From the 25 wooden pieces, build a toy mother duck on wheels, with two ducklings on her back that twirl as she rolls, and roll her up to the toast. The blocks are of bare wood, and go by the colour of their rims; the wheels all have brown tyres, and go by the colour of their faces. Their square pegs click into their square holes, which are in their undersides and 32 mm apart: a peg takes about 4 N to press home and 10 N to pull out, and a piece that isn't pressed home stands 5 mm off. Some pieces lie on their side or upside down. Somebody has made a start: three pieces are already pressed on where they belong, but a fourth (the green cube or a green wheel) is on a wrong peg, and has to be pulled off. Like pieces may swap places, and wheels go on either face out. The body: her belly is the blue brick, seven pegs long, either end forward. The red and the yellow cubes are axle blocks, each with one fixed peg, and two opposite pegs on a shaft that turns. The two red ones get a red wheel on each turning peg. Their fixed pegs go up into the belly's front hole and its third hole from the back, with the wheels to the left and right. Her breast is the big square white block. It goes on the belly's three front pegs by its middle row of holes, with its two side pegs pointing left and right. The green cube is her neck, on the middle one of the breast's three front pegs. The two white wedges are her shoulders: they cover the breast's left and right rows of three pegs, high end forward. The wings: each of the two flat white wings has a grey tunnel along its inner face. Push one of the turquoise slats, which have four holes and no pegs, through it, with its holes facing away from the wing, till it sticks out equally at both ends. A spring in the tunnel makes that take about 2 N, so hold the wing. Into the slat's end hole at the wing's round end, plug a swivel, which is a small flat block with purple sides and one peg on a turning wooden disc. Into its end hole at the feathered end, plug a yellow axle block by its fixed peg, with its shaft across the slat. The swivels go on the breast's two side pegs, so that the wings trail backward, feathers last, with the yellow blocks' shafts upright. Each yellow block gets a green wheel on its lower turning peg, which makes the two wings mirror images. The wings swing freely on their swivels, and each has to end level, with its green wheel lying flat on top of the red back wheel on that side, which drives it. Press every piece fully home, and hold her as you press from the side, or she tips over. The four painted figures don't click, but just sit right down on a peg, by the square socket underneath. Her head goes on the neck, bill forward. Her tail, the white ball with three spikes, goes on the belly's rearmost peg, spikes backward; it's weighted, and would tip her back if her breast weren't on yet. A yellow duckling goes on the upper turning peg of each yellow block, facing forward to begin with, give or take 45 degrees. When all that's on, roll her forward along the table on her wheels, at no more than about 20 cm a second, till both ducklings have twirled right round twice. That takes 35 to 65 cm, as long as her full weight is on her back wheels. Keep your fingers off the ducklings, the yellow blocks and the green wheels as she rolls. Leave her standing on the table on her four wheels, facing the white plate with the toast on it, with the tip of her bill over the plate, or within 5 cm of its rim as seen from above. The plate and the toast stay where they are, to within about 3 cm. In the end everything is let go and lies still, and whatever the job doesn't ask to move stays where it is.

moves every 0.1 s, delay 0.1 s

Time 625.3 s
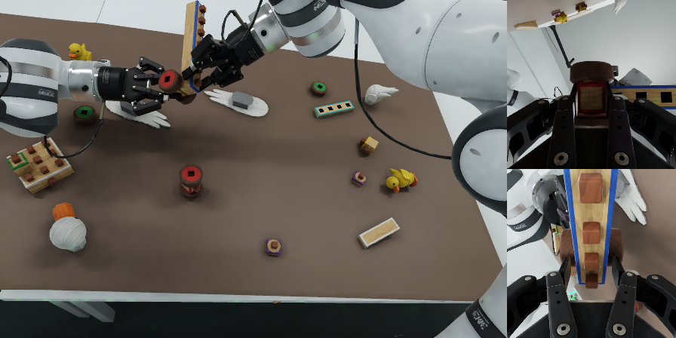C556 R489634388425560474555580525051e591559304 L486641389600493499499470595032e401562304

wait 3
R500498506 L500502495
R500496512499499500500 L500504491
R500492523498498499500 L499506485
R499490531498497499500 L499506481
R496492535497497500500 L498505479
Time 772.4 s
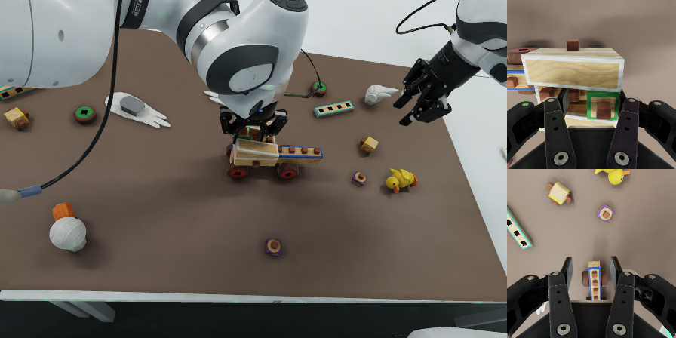C556 R603624372482598499503499400047e607538254 L524652364499600503400500493055e430559293

L502498500
L502498500
L502499500
L502499500
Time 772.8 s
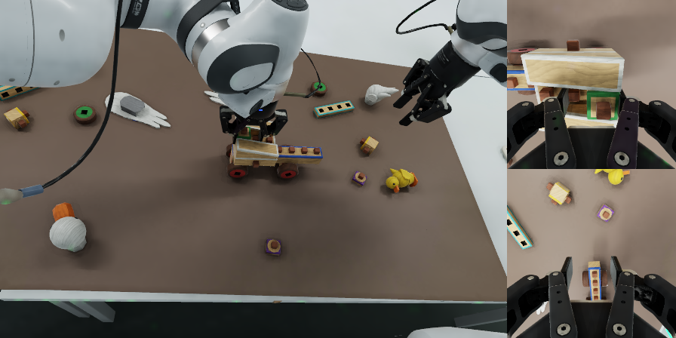C556 R603624372482598499503499400047e607538254 L524652364499600502400500494055e430559294

L501499500
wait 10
L501501500
L500504500
L500509499
L499514498499500501490
L498519497
L497524497
L496530496498501502490
L495535495497501502490
L494539494497501503490
L494542493497501503490
L493544493497500503490
L493547492496500503490
L492548492496501504490
L491548491496501504490
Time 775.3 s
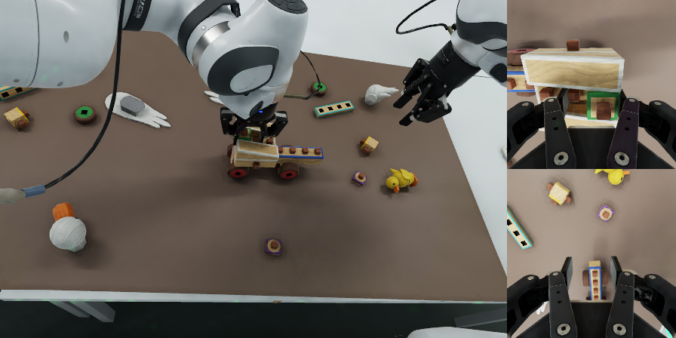C556 R603624372482598499503499400047e607538254 L525653364500600502400500494055e431559294

L491550491496501504490
L491550491496500504490
L491550491496500504490
L491550491496500504490
L491550491496501504490
L491550491496500504490
L491550491496500504490
L491550491496500504490
L491550491496500504490
L492544492497500504490
L493538493497500503490
L495532494498500503490
L496525495
L497519497499500502490
L498513498
L499507499500500501490
L500501500
L500501500500500500514
L500501500500500500508
L500501500500500500508
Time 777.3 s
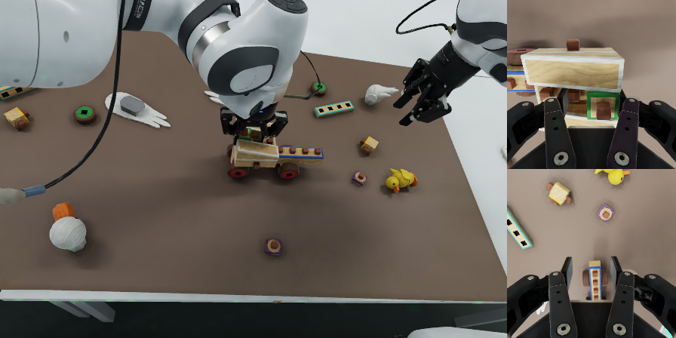C556 R603624372482598499503499400047e607538254 L525653364500600502400500494058e431559294

hold
L499502499
L499503499
L499503499
L499503499
L499503499
L499502499
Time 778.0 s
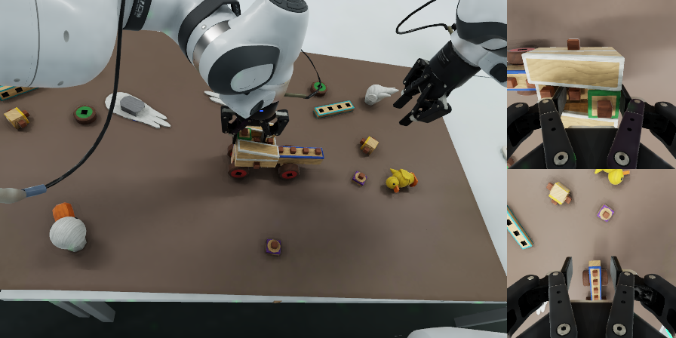C556 R603624372482598499503499400047e607538254 L525653365500600502400500494063e431560294

L499501499
L498501500
L498500500
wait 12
R499496503501493499500 L500495499
R498493506501486499500 L500491499
R496483513503470497500 L500477499
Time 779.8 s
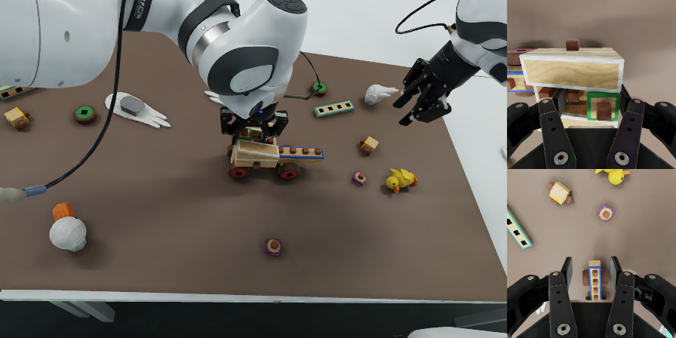C556 R603623372482598499506500400047e607538255 L525653364500600502400500494063e431559294

R494476518504456496500 L499465499
R492470524504445495500 L500446497500496502491
R490469529504440494500 L503432495500493503491
R490469533503437494500 L510429483500484504491
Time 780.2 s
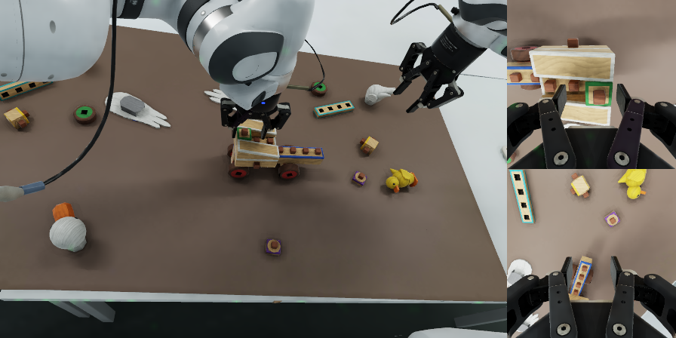C556 R601614376488599499552506415047e606538258 L523642364497600503400498492055e431558291

R489470534501436494500 L517433472501477506500
R490471534500437494500 L528453451503468509500
R490471534499439494500 L536471437505462511500
R492478529499451495500 L540488428507457513500
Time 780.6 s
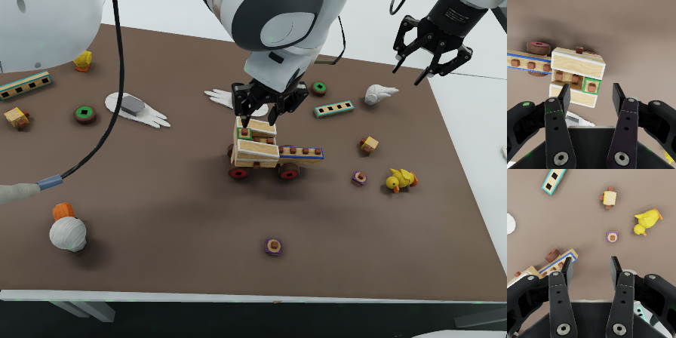C556 R598604384495600498593504463047e606539265 L528624352488599504407490464054e435557286

R494484524498462496500 L543497425509455514500
R496492516498476497500 L544504427511455514500
R498498510498486498500 L545507429512455514500
R499501506498492498500 L540522441512459513500
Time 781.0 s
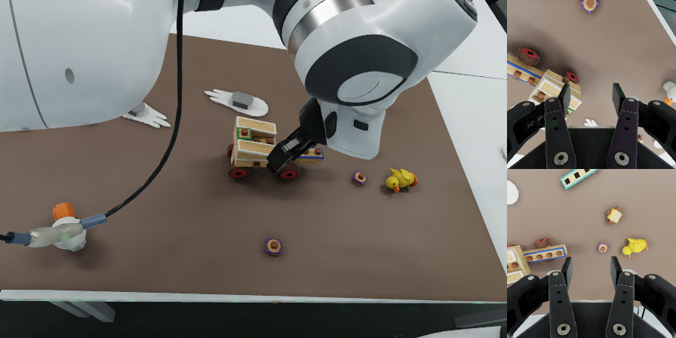C556 R597599389499600498600501491047e606540271 L538622326471595505436485425054e447561281

R499502503498495499500 L536536452512463511500
R499503503497496499500 L527559472510469509500
R499503503497496499500 L518576486509473508500
R499503503498497499500 L511586495509477508500
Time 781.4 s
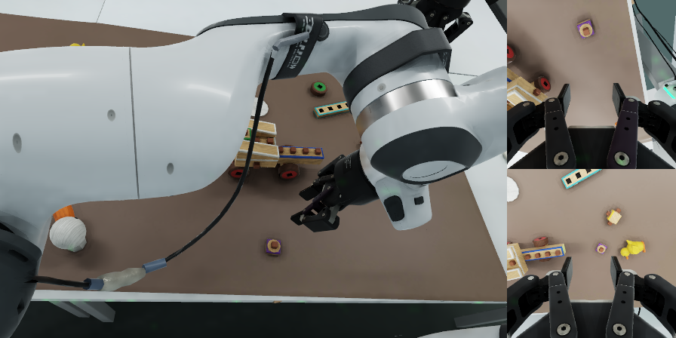C556 R597599389500600497600500494047e605540273 L545636313458591504467489406054e460571279

R499502504 L510590498510479507500
R500501502 L509583497510482506500
L508573495509485505500
R502499499 L507551495507490503500
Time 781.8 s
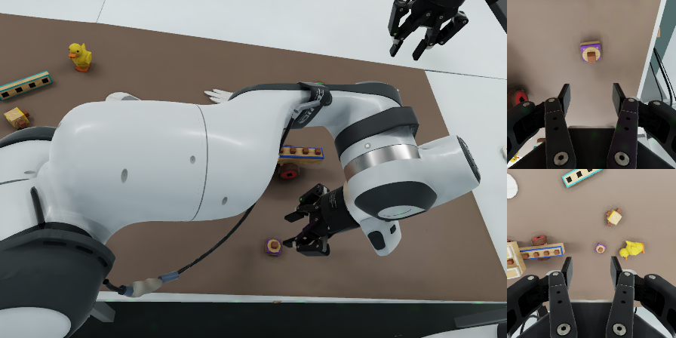C556 R596600390500600496600500496047e605541275 L546662313450587501488495401054e466581281

R501499499 L506532497506494501500
L503520499504497500500
L499515500504499500500
L498514500503500500500
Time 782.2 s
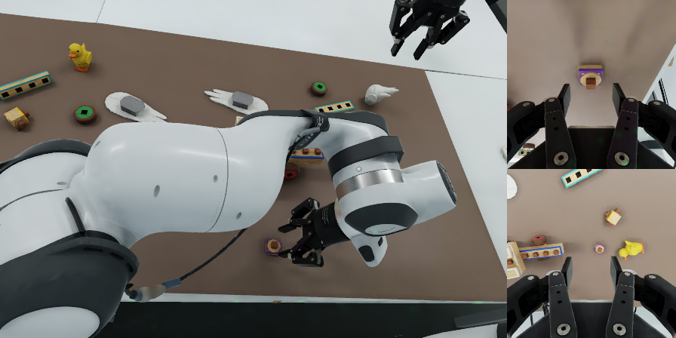C556 R597600390500600496600500496047e605541275 L546671312449586501494497400054e469585282

L496514500
L497510500
L498505500
hold
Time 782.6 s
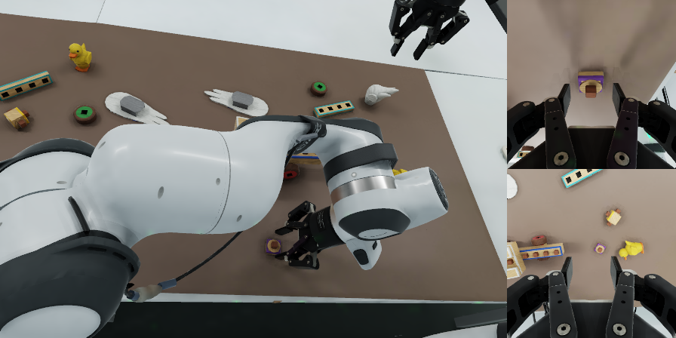C556 R597600390500600496600500496047e605541275 L545674312448586501494498400054e469585282

hold
hold
hold
hold
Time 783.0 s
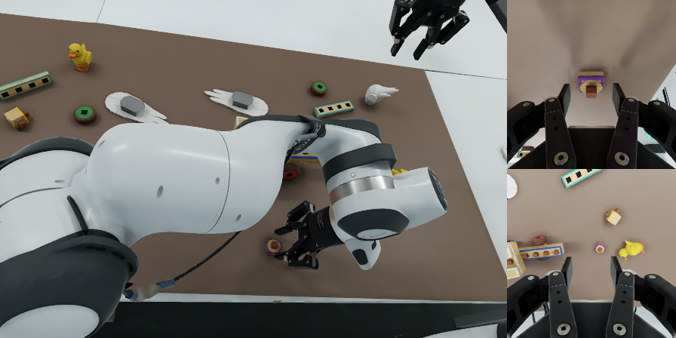C556 R597600390500600496600500496047e605541275 L545674312449586502494498400054e468584282

hold
hold
L502500498
L502500499
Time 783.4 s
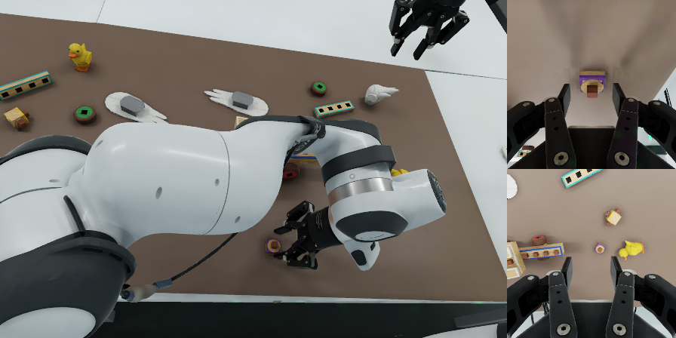C556 R597600390500600496600500496047e605541275 L544674312449586503493500400054e468583282

hold
hold
hold
hold
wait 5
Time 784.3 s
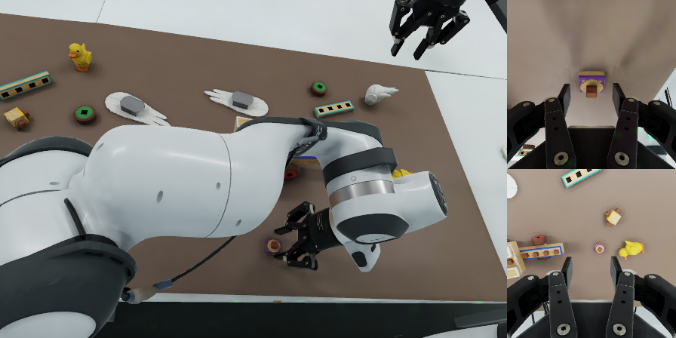C556 R597599390500600496600500496047e605541274 L544674312449586504493500400054e468583281

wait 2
L500502499
L500502499
L498505498
L497507498499501499500
L495510498
L495510498
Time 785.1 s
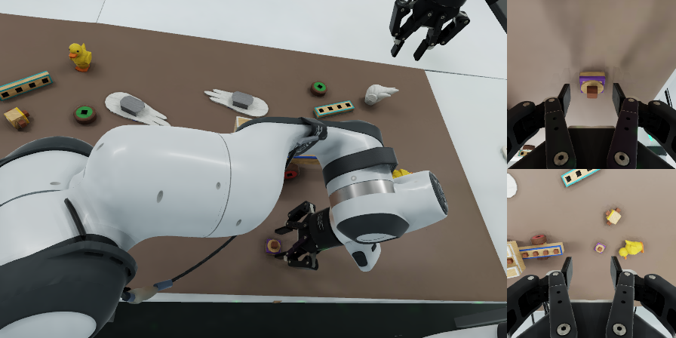C556 R597600390500600496600500496047e605541274 L545675312450586504493500400054e468584281

L492509498
L491509499
L492507499
L492505499
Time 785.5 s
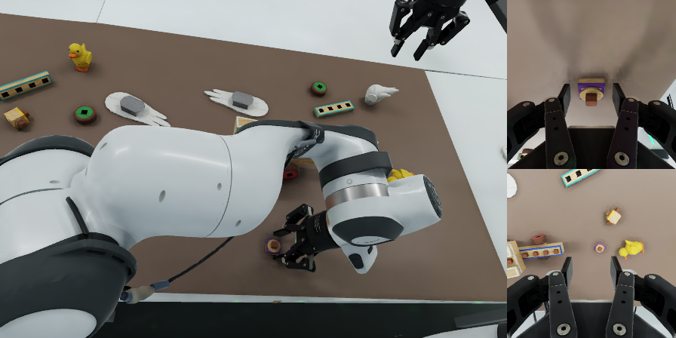C556 R597600390500600496600500496047e605541274 L544677312450586504493500400054e468584282

L493502499
L494500499
L494499498
L494499498
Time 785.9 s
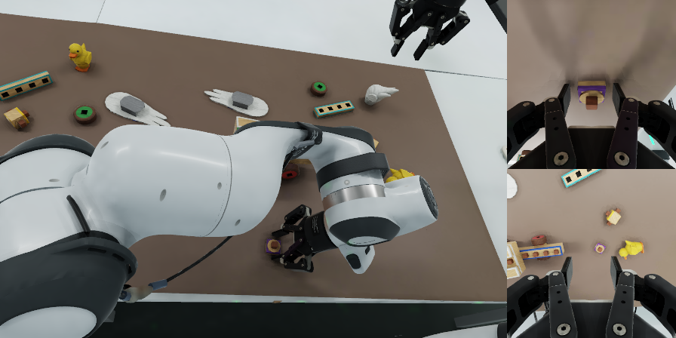C556 R597599390500600496600500496047e605541274 L544678312450586503493500400054e468583282

L494499498
L495498498
L497497498499500500460
L499498498499500500460
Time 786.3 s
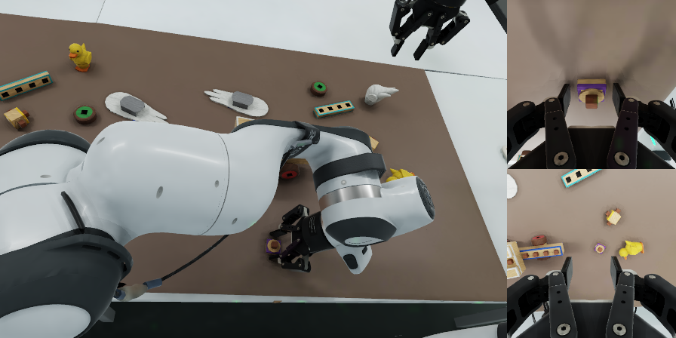C556 R597599390500600496600500496047e605541274 L542678312450586504492500400053e467582282

L501500498499500500460
L501501499499500500462
L501502499499500500469
L501502499499500500469
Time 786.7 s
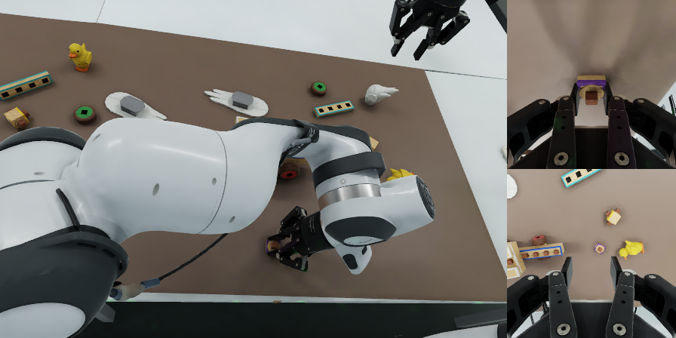C556 R597599390500600496600500496047e605541274 L542677312450586504492500400031e466581282

L501502499499500500469
L501502499
L501502499
L501502499
L501502500
L501502500
L502502500
L502502500
L502502500
L502502500
L502502500
L502502500
L502502500
R492504497500498500492 L501498500
R484509494500497500492 L501494500
R466519487501493500485 L500487502505496499490
R451527481501490500493 L498480505511492498490
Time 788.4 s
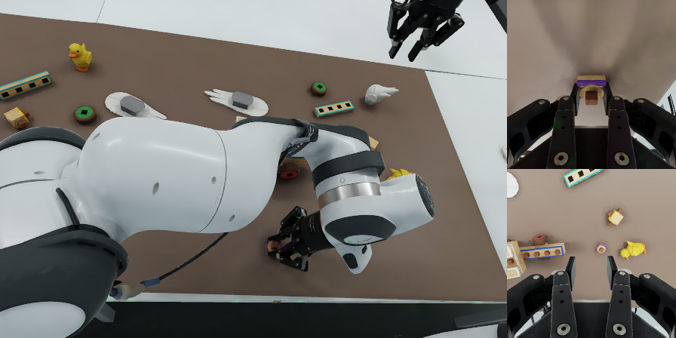C556 R593602390500600496600500498039e604541273 L542677312450587503493499400031e466581282

R438534474501487500485 L495476513527482496490
R432537469501486501492 L492472521540475494490
R430538467501485501485 L486472529553470491490
R431538467501485501492 L482472533560467489490
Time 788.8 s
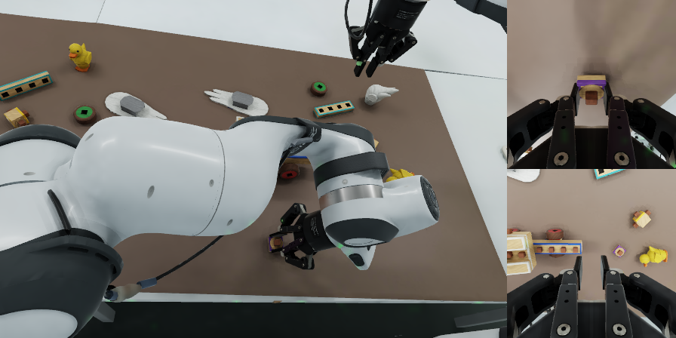C556 R573613383501600497599499513024e602540270 L543675315452587514518525405031e465577279

R432537468502486501485 L479471534562466483490
R432537470502486502492 L478471536563467479490
R432536471501486502485 L478471537561469473490
R432536471501486502492 L478470537560471469490
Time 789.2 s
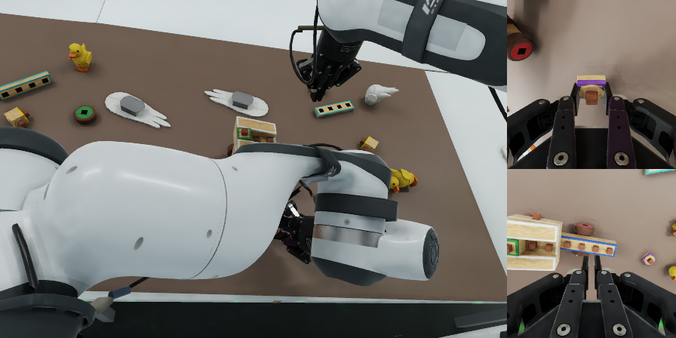C556 R551626374501600499596499528009e599539267 L540671324455576546556565448031e463570271

R437533474501487502491 L479470535556476465490
R457523485500491501500 L483473527542485473490
R460522489499492501500 L484473526541487470490
R471517496499494501500 L485471527541488465490
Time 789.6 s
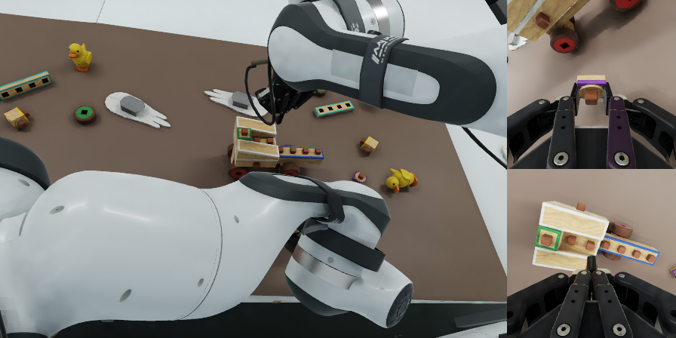C556 R535634366500600501592499539000e597540266 L537668331460561569581558496031e461566265

R479513501499496501500 L488473523534492470490
R483512502499497500500 L487473523536493466490
R489513504 L489472521535494467490
R491516504 L490472521534495467490
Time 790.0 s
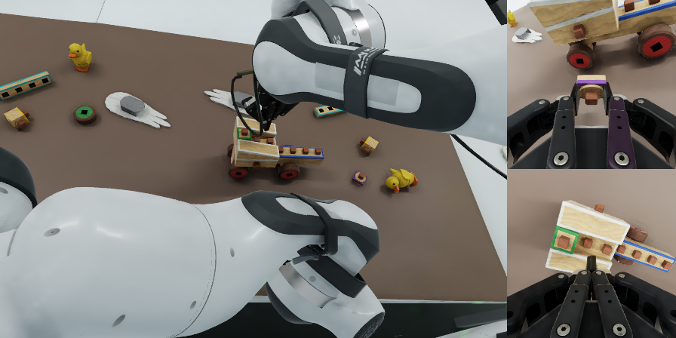C556 R531637364500600500591500542000e596540268 L534665338468545583594525523031e461564263

R493521505 L492476517525498476490
R495525505 L493477515517500485490
R495523505 L495478518512502492490
R496519505 L496478522509502496490
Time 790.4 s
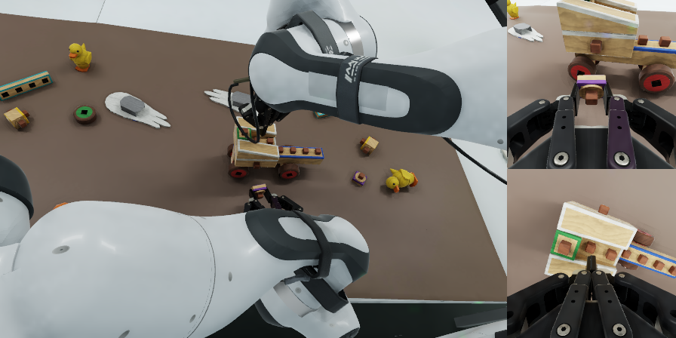C556 R530643364499600500591501542000e595541270 L532664342471536589595503530031e461564261

R496512505 L497480521507503497490
R496506505 L499482519506503498490
R496503506 L501484514505504498490
R496502506 L502484511505504498490
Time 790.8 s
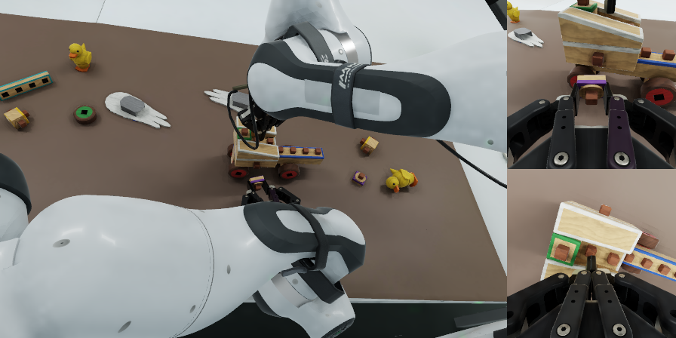C556 R530645364499600499591501542000e595541271 L531663345470534589595502531031e461564262

R496502506 L503485509504504498490
R496502506 L503485508504504498490
R496502506 L503485508504504498490
R497502506 L502485508504504498490
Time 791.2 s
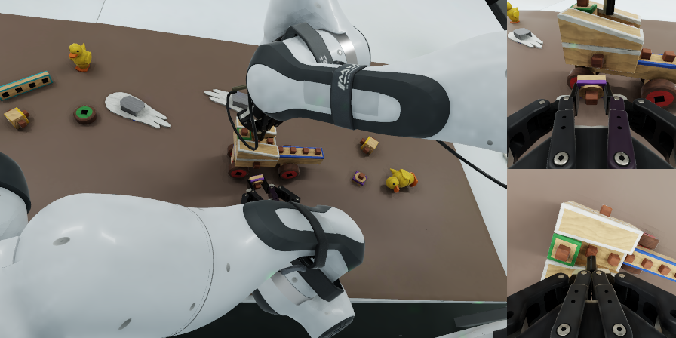C556 R530646364500600500590500543000e595541271 L531662346471534590595501530031e460564262

R498501505 L501487506504503498490
R499500504 L499490503502502499490
R500499503 L497494499
L497497498
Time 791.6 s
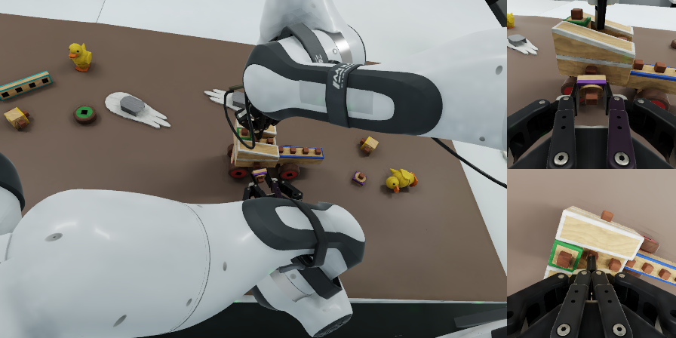C556 R529646366500600500590500543000e594541273 L532659348474532591596499528031e459563262

R501499499 L498499498
R501499497
R501499497
R502499497
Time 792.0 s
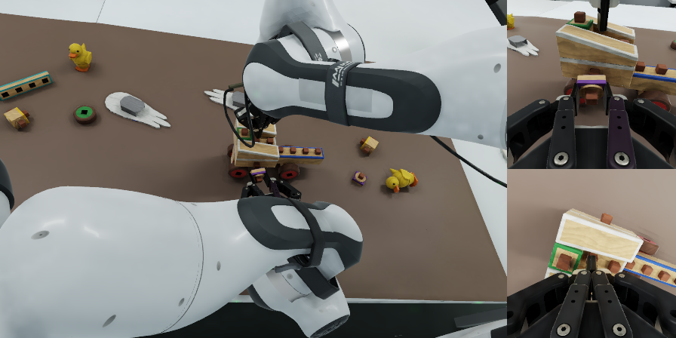C556 R528646366500600500590500543000e594542273 L531659348474532591596499528031e458562262

R502499498
R502499498
R502499498
R501499498
